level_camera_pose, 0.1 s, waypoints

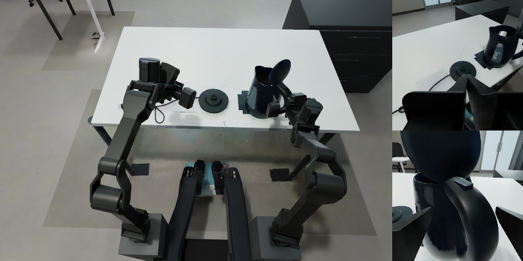R 360 722 617, -11 18 98, 99 -1 12, 84. L -56 594 562, 49 51 71, 83 -1 -56, 0. Camera 900, 0 85 53, 100 1 0
R590681404489518598599499512084 L486649391549551571583499444000

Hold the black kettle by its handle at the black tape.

R586681403491519598600500509075 L486649391548551571583500444000
